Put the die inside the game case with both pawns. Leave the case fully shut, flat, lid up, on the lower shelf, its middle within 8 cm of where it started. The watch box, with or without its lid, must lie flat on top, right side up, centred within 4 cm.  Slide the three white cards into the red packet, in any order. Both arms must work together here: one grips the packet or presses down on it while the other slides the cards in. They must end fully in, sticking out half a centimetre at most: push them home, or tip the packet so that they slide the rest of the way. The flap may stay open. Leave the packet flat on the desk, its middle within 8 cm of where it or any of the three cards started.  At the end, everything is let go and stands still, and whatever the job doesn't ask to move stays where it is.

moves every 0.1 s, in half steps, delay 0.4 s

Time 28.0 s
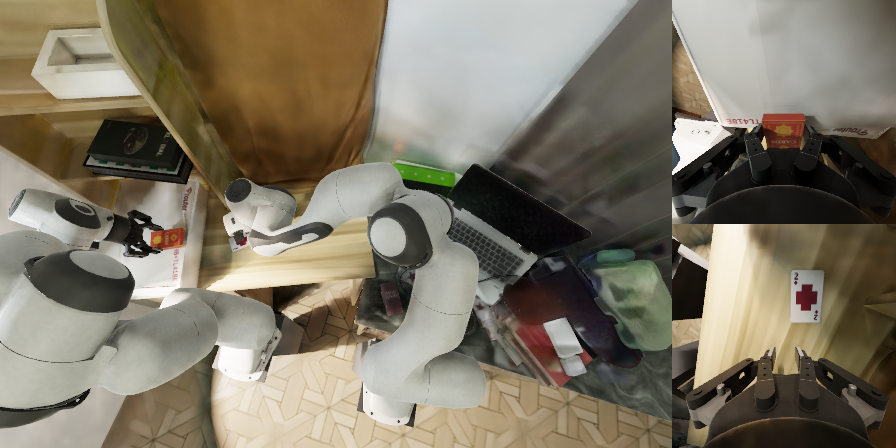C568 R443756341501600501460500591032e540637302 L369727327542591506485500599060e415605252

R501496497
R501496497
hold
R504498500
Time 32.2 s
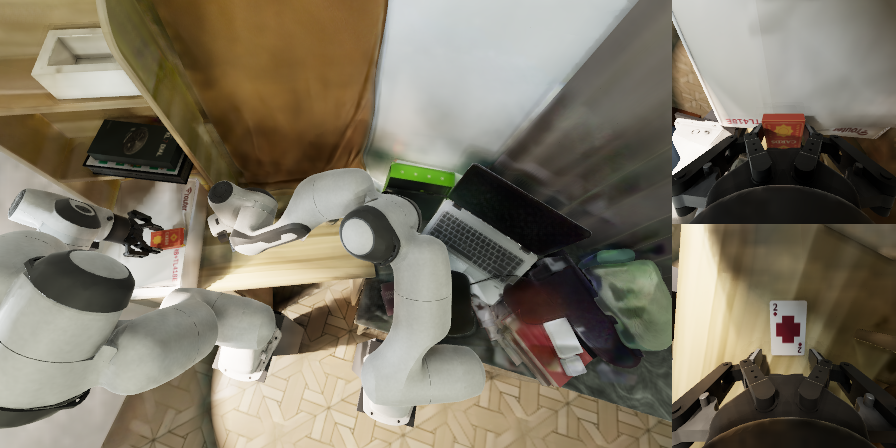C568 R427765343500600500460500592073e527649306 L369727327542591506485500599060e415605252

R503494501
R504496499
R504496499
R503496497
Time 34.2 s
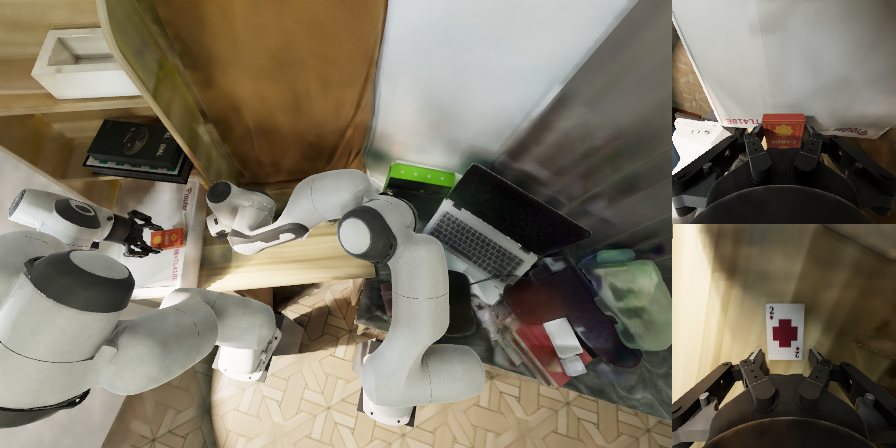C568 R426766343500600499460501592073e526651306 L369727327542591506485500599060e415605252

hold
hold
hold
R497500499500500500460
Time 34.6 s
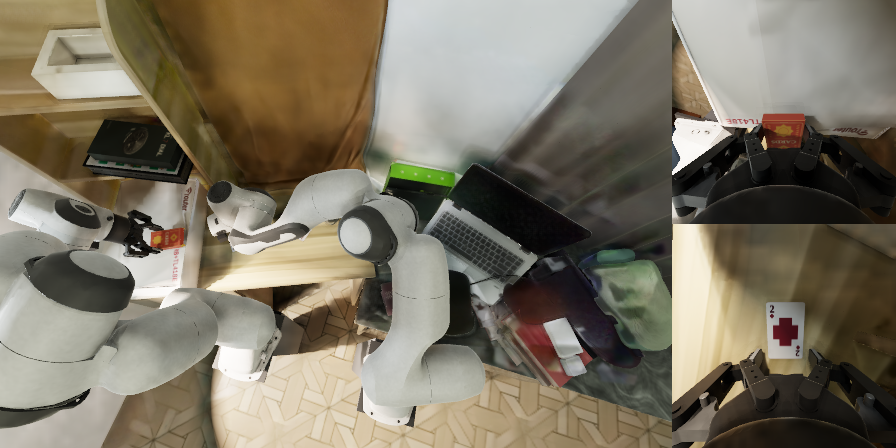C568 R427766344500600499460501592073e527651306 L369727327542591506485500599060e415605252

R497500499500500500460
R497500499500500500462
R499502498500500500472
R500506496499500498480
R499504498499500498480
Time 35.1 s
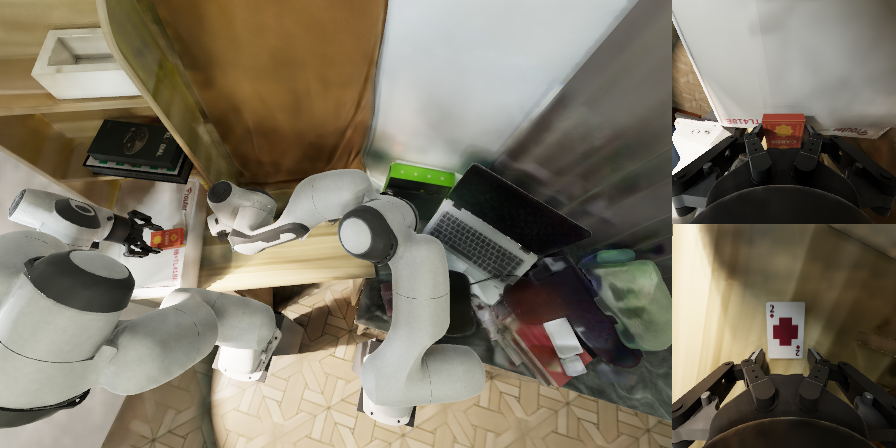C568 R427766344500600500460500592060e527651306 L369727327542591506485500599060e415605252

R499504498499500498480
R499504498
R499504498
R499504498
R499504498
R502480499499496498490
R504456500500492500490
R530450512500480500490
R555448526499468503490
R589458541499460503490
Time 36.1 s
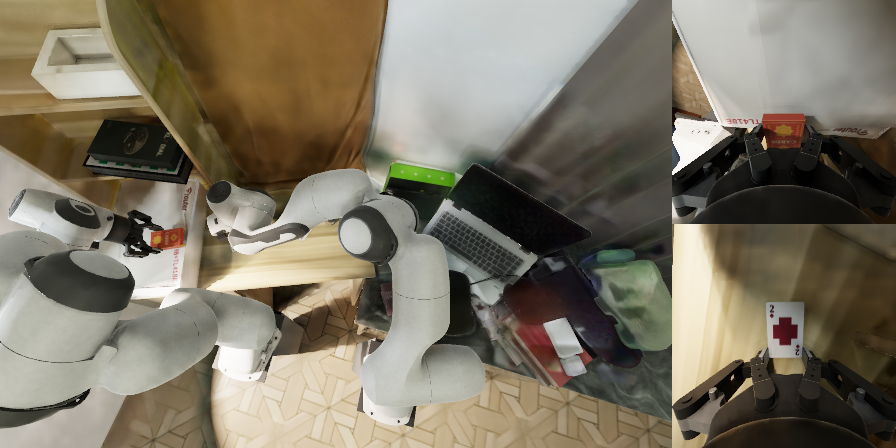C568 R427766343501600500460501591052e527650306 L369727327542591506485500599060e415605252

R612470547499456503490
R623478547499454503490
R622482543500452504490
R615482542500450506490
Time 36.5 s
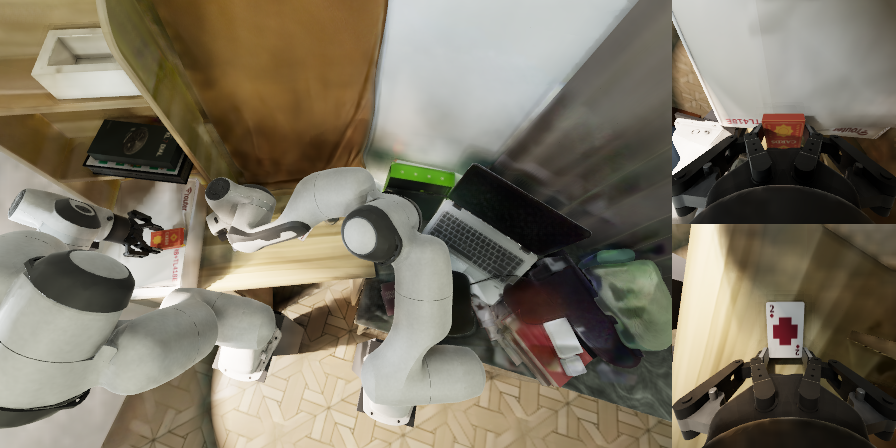C568 R430761345502600500451501587052e530648306 L369727327542591506485500599060e415605252

R608480542501450508490
R606480543503450507490
R605480545505450507490
R570482533505464507490
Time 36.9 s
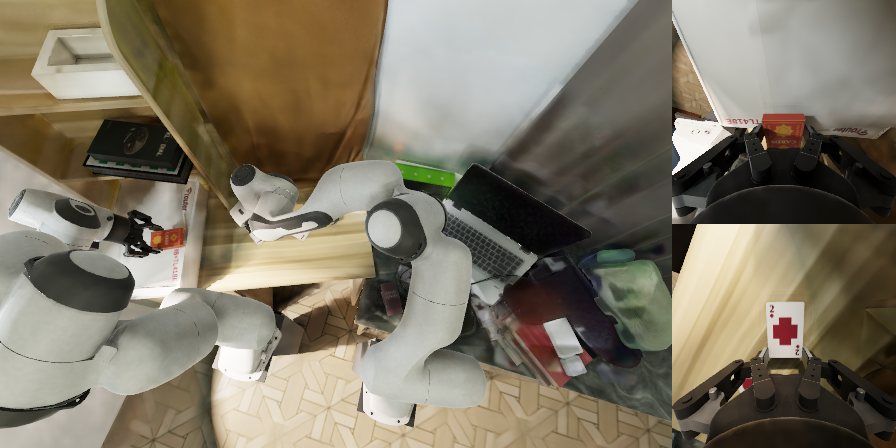C568 R450760353503600498431504572052e543644306 L369727327542591506485500599060e415605252

R538484520507478506490
R505484509507488506490
R491484504507490506490
R490484506508492505490
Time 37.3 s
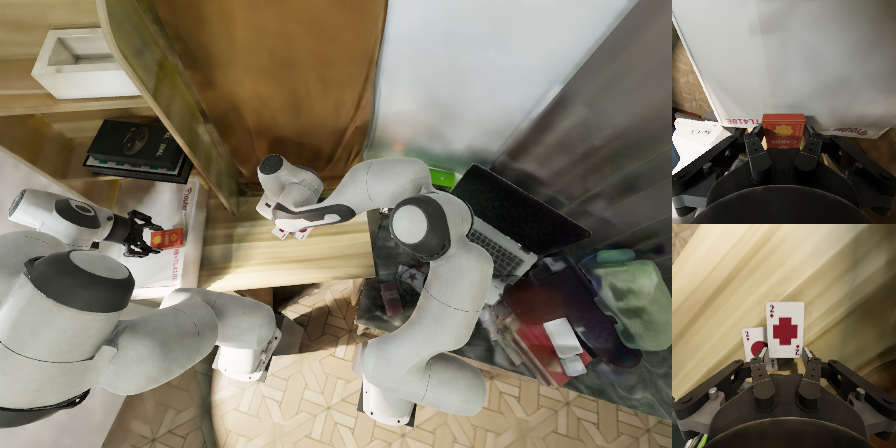C568 R467759359503600497417504555052e553642305 L369727327542591506485500599060e415605252

R494486511508494505490
R498488511506496504490
R503492507
R504496505
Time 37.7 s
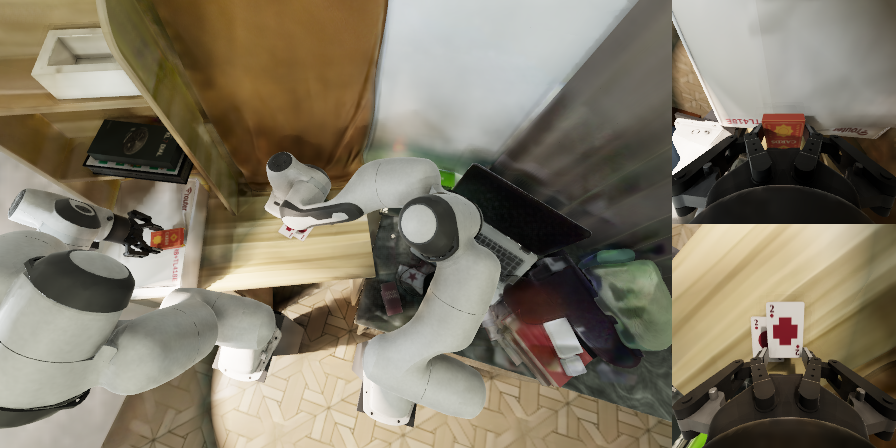C568 R468759359502600497415503552052e556641304 L369727327542591506485500599060e415605252

hold
hold
hold
R497502499
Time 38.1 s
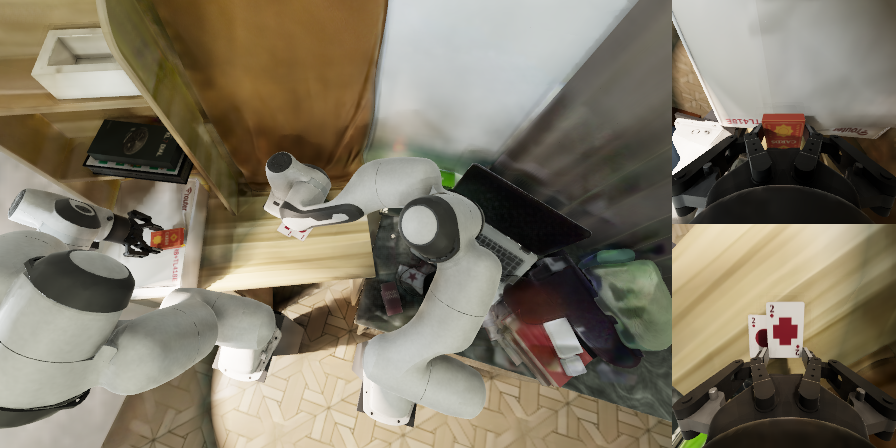C568 R467757361501600500414501550052e556640304 L369727327542591506485500599060e415605252

hold
hold
hold
R529512497
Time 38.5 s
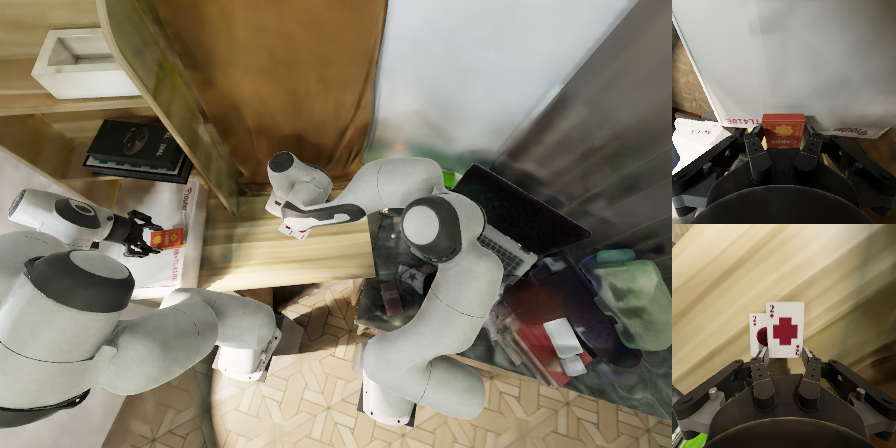C568 R468757361500600500413500550052e557640303 L369727327542591506485500599060e415605252

R561522496500502500490
R571534496
R573540496
R550536496
R524528495
R506518498
R498512501
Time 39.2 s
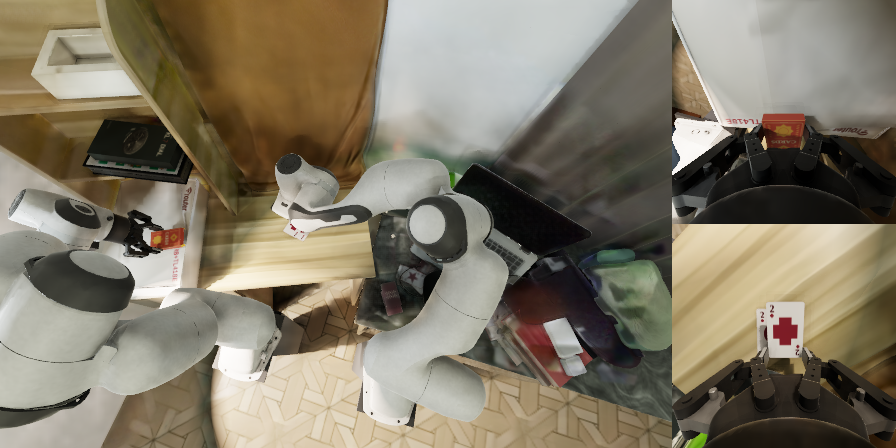C568 R474760360500600499414500551052e560640303 L369727327542591506485500599060e415605252

R497510503501500497523
R497510503501502497523
R497512503501502497523
R497514503501502497514
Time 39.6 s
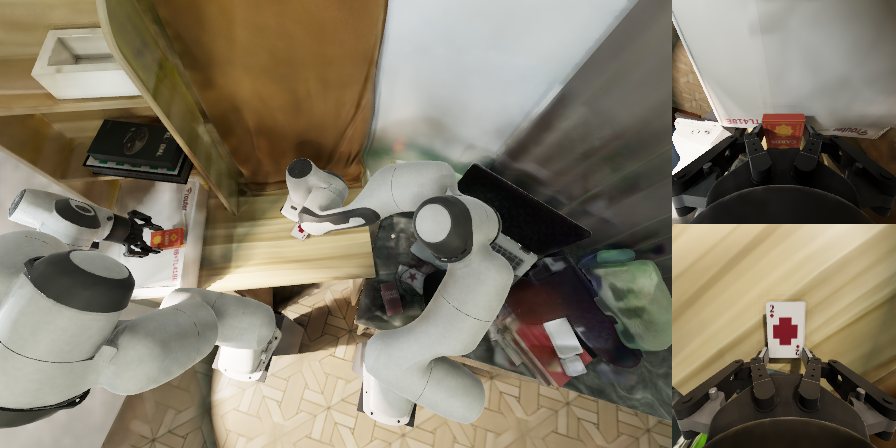C568 R479763359500600499414500551052e563640302 L369727327542591506485500599060e415605252

R497516503501502497505
R497518503
R495520504
R495520504
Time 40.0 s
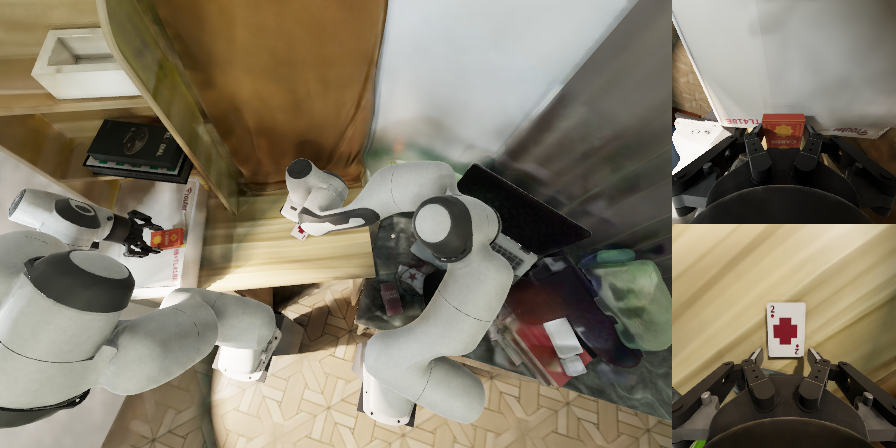C568 R479764359500600499414500551072e563640302 L369727327542591506485500599060e415605252

R495518504
R495516504
R493514505
R493514505
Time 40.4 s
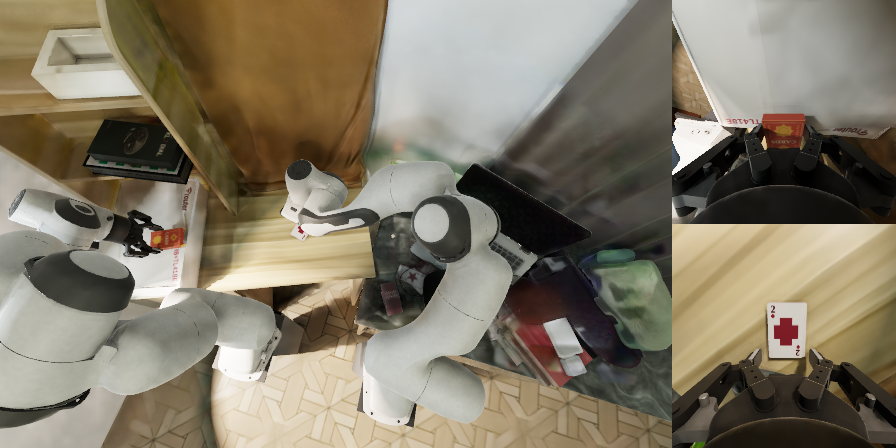C568 R479765359500600499413500550074e562640303 L369727327542591506485500599060e415605252

R493512505
R494508507
R497502508
R497500508
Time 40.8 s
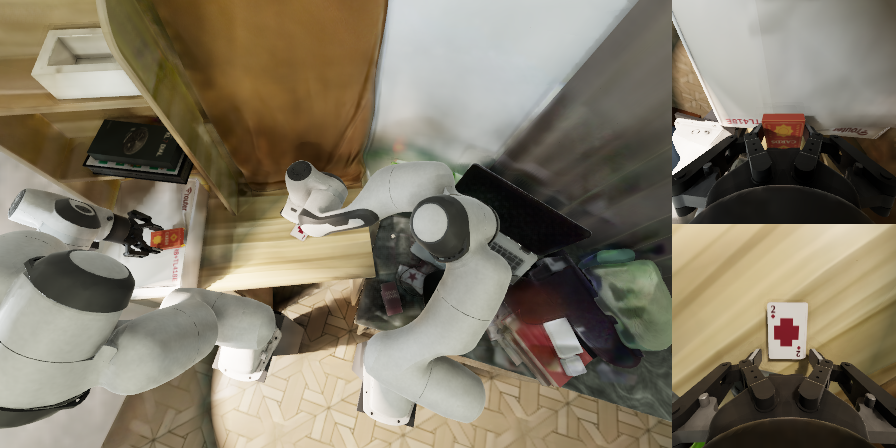C568 R479766359500600499413501550074e562640303 L369727327542591506485500599060e415605252

R500498506
hold
hold
hold
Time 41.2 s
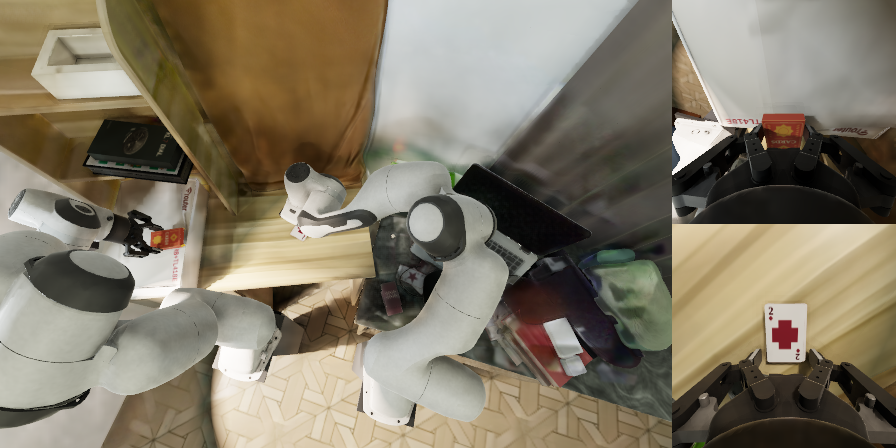C568 R478767359501600500414501551074e561641303 L369727327542591506485500599060e415605252

hold
hold
R501500497500500500460
R501500497500500500460
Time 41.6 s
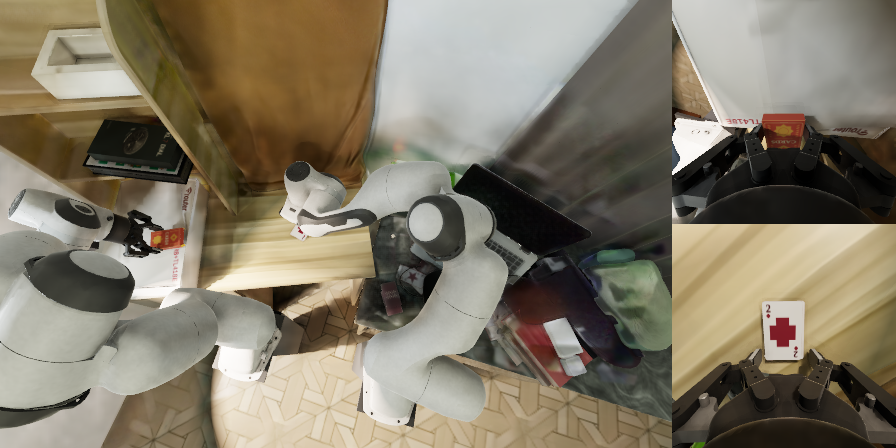C568 R478767360500600500414500552074e561641304 L369727327542591506485500599060e415605252

R501500497500500500461
R503504497498500501471
R505508496498500501480
R505508496498500501480
R505508496498500501480
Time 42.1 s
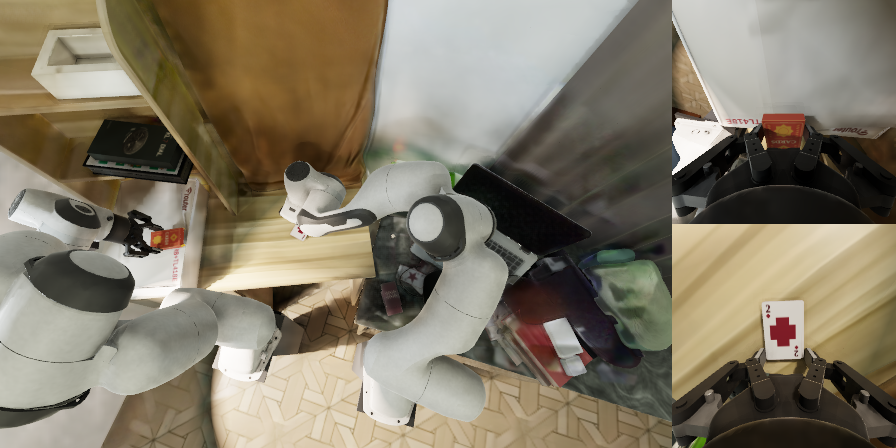C568 R478766360500600500414500551057e561641303 L369727327542591506485500599060e415605252

R505508496
R505508496
R503508497
R503508497
R500474494498506501490
R496442491498510501490
R472404478498524501490 L542498510
R451368467498534501490 L584498519
R433342455499542496490 L621498526
R425334445500544494490 L644500529
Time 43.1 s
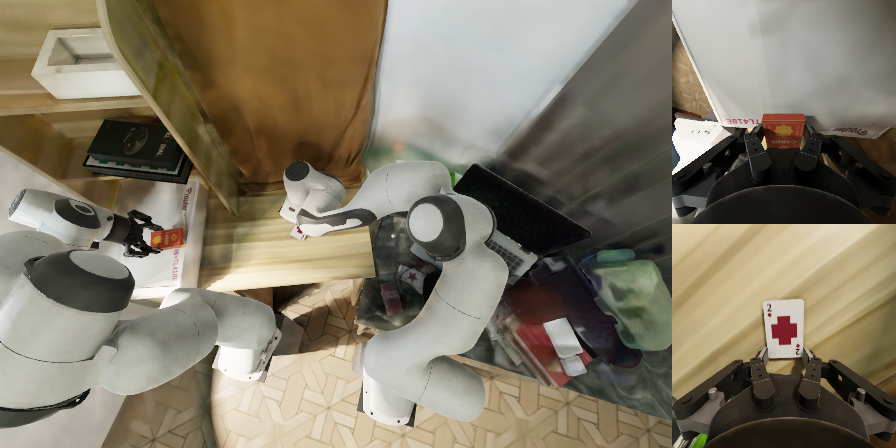C568 R478765360500600500415500552052e561640303 L369727327542591506485500599060e415605252

R425334439501546491490 L644502524
R425340439501546491490 L640504519
R425366445501546491490 L625510512503496503490
R425388454502546493490 L611518505503496503490
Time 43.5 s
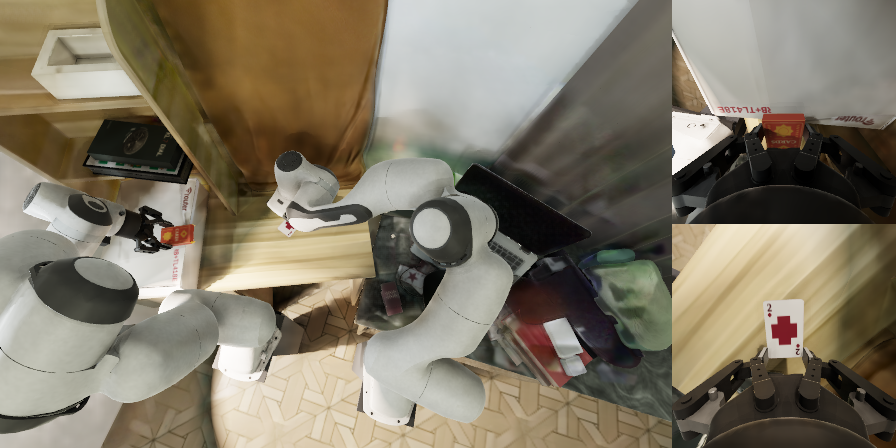C568 R467748357496600498426498568052e558633298 L382726332543590505487501599060e417605249

R424428463502534493490 L577516499501494504490
R422458470500522494490 L545512494501494504490
R446478478498512494490 L521506494501494502490
R471488485497508497490 L509502495501494502490
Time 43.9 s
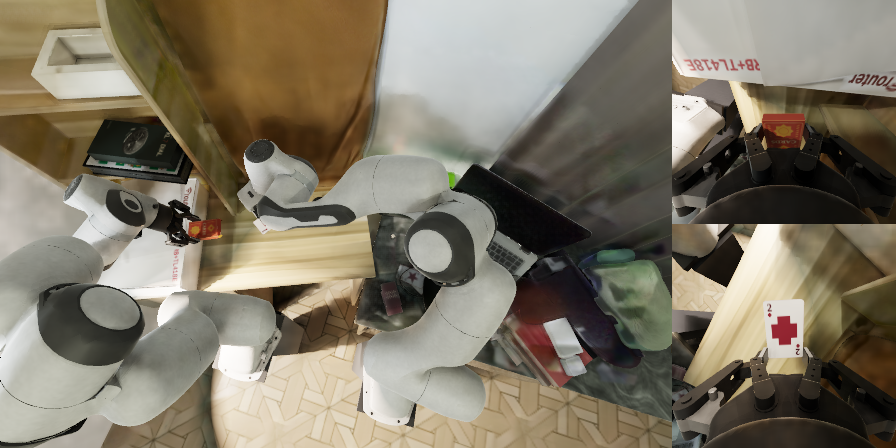C568 R456730350497600499441499581052e552625292 L399727335543590504487501599060e418606243

R491490493495504498490 L504502494501494502490
R499490496495504498490 L504502494501494502490
R500490494 L506502493
R496488491 L505502496
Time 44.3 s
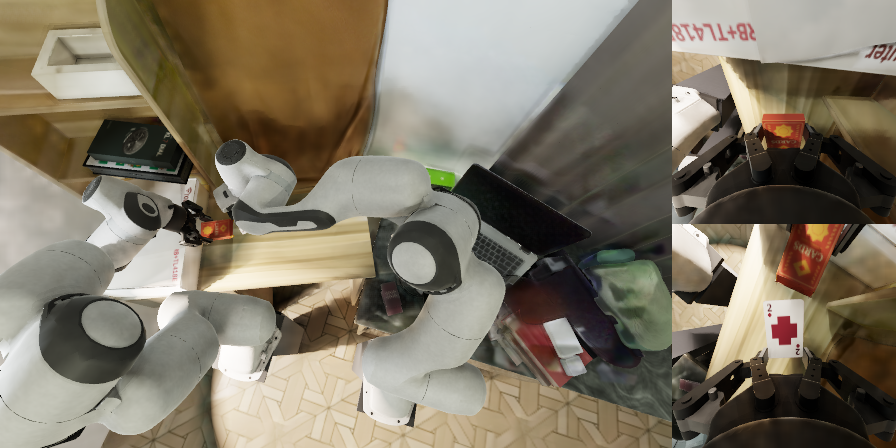C568 R444725346499600502451498587052e545623290 L405728336543590505487501599060e419607240

R494490490 L503500497
R495492491
R499494496
R502496499
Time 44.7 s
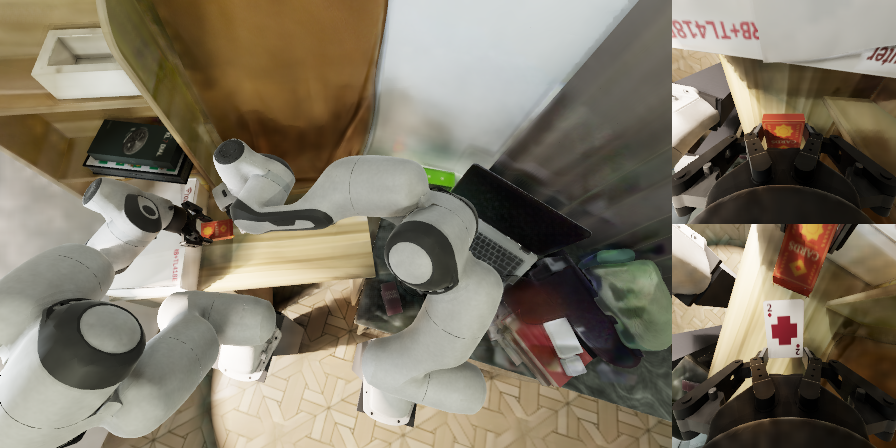C568 R445724347499600501453499588052e544623290 L406729335542590506485500599060e419607238

R505498502
R505498502
R505498502
R505498502
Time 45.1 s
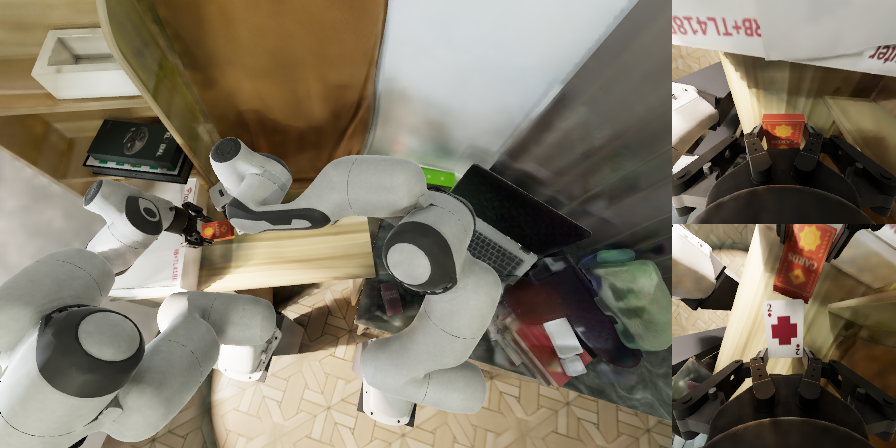C568 R444724346499600499453500588052e543623290 L406728335542590507484500599060e419608237

R504498500
R504498500
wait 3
R501502497
R501504497
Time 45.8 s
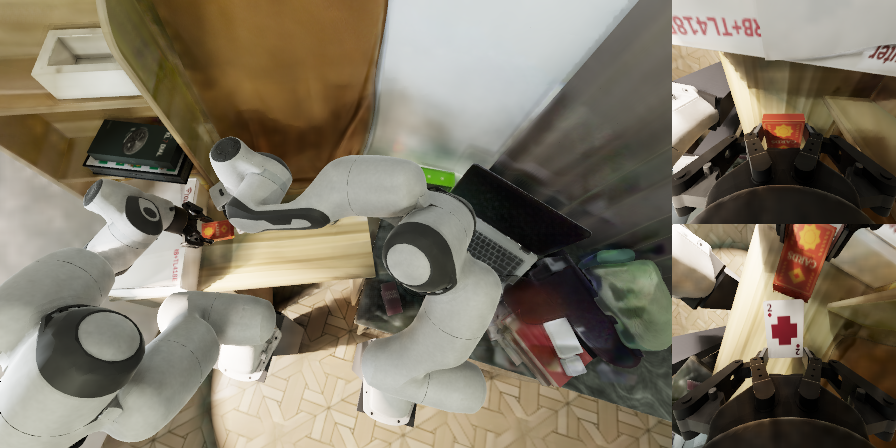C568 R444723346500600500453500588052e543623290 L406728335542590507485500599060e419608237

R489512494500504500490
R475520490500508500490
R473528491500508500490
R474530493501508502490
R478526498501506504490
R480520503501506504490
R483518506500506506490
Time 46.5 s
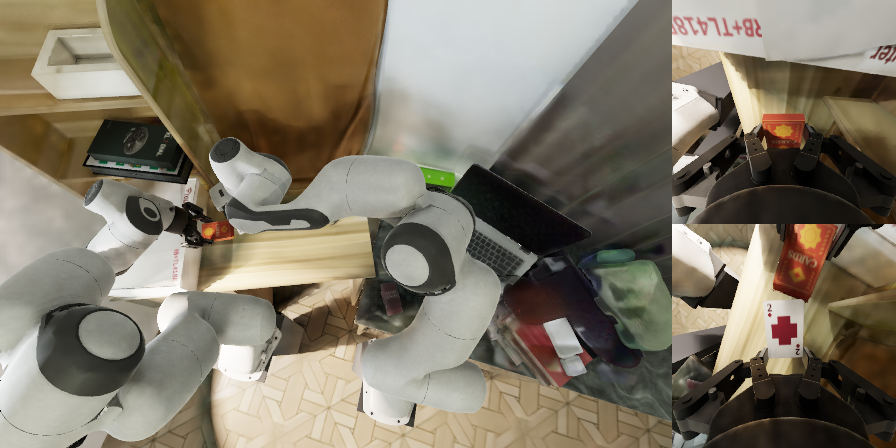C568 R444725345501600500453501588052e542623290 L406729334542591506485500599060e419608237

R482516505500506506490
R487516505500506506490
R491516504500506506490
R495516504500504506490
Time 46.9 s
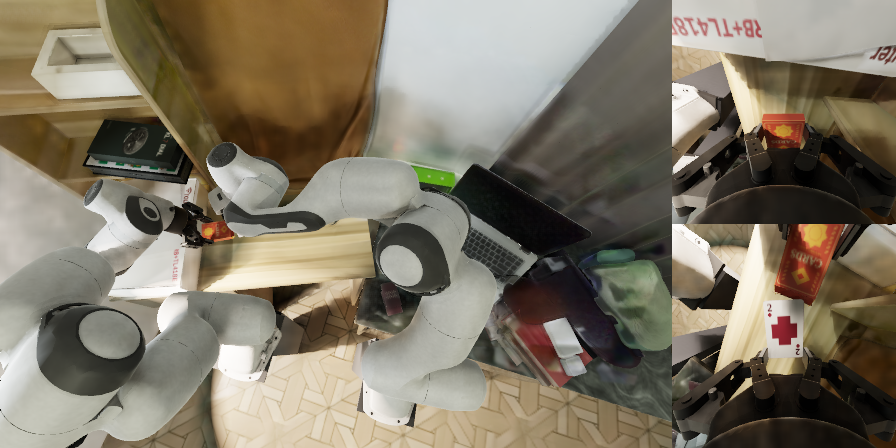C568 R443726344502600499453501588052e541623290 L406729335542591506484500599060e419608237

R497518503500504506490
R494520502500504506490
R492520501502504506490
R489518500502504506490
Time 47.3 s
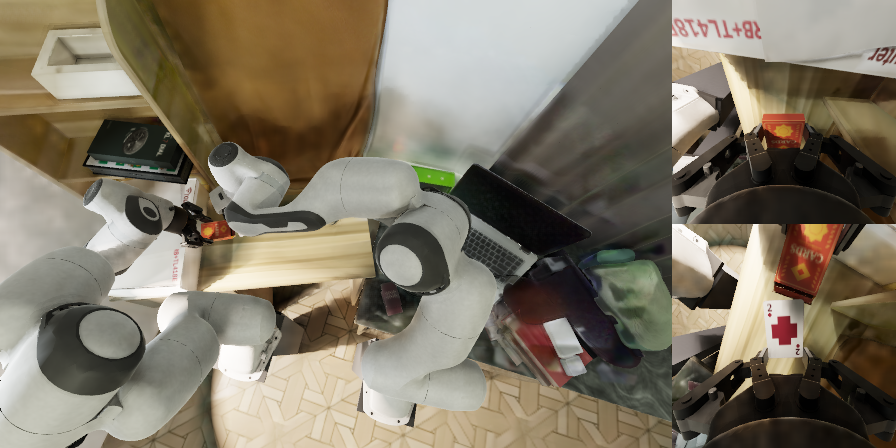C568 R444727345502600499454501589052e541623290 L406728335542591507484500599060e419608237

R487516501502504506490
R487512501502504506490
R485512501502504506490
R485512501502504506490
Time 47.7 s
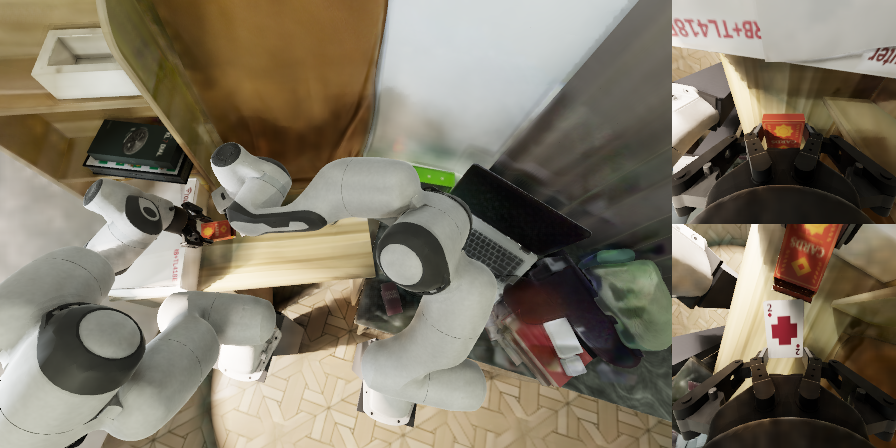C568 R445728345502600499454502589052e541623290 L406729335542591506484500599060e419608237

R490512502
R493510503
R494506502
hold
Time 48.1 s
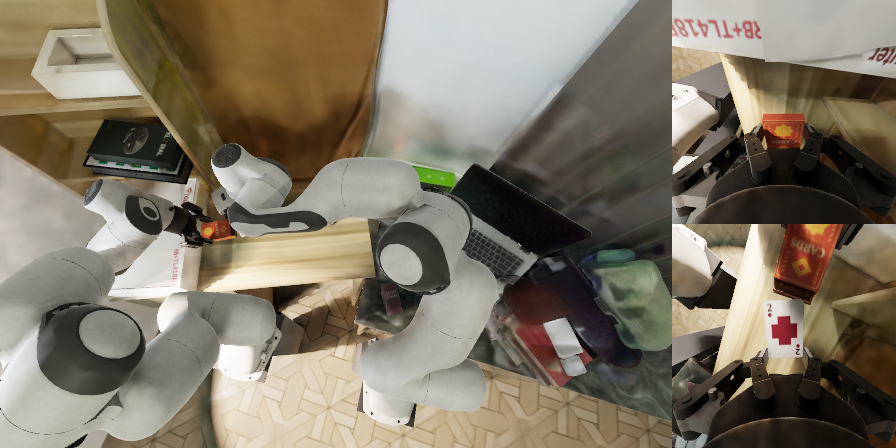C568 R444728345501600499454501589052e541623290 L406729335542591506484500599060e419608237

hold
R500496500
R500494500
R500494500
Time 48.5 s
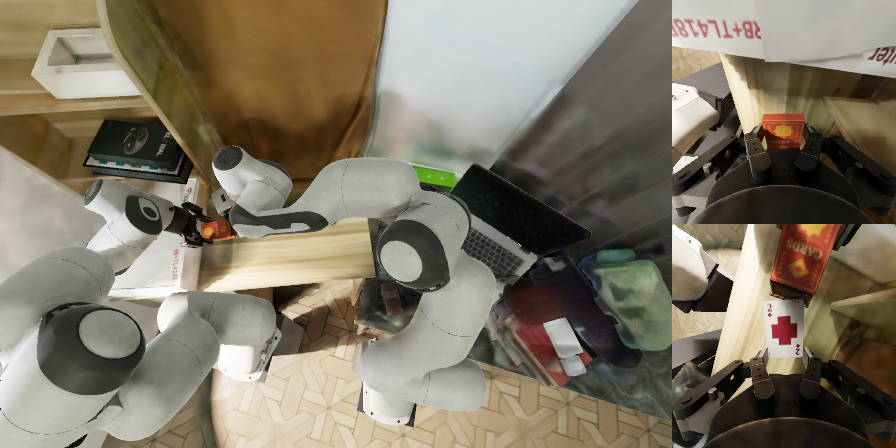C568 R443730345500600500455500590052e542624291 L406729335542591506485500599060e419608238

R500496500
hold
hold
hold
